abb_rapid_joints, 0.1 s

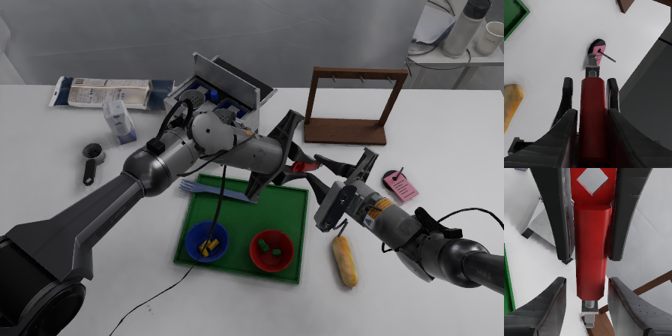R joints 23 102 -35 -36 -51 -30, 405 -133 149, 77 59 -23, 55 -45 70, 30. L joints -34 117 -102 -47 45 -50, 394 -103 178, 21 -74 -63, 55 -45 71, 19. Camera 39 -18 722, 54 0 -84, 0 -100 0
T_ROB_R: MoveAbsJ [23.4,102.3,-35.3,-36.1,-51.2,-29.6], vmax, fine, tool0;
T_ROB_R: g_MoveTo 30.2;
T_ROB_L: MoveAbsJ [-33.8,117.4,-101.5,-46.5,44.5,-49.6], vmax, fine, tool0;
T_ROB_L: g_MoveTo 18.7;

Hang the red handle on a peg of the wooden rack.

T_ROB_R: MoveAbsJ [24.0,103.2,-36.4,-34.6,-51.1,-30.7], vmax, fine, tool0;
T_ROB_R: g_MoveTo 30.8;
T_ROB_L: g_MoveTo 0.0;
